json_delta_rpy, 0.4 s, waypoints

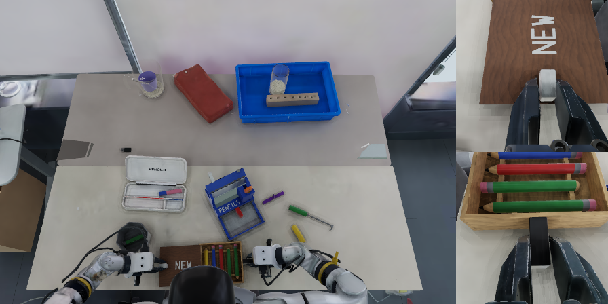R 137 -115 18, 0 79 -62, 100 -1 0, 14. L 139 143 37, -1 -78 -63, -100 1 0, 12. Camera 36 -45 1039, 42 -3 -91, -7 -100 0

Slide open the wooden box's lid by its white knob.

{"right": {"position": {"x": 0.3, "y": -0.3, "z": -0.3}, "rotation": {"roll": 0.0, "pitch": 0.0, "yaw": -0.1}, "grip": 0.35}, "left": {"position": {"x": 0.1, "y": 1.6, "z": -0.2}, "rotation": {"roll": 0.7, "pitch": 0.2, "yaw": 0.2}, "grip": 0.33}}
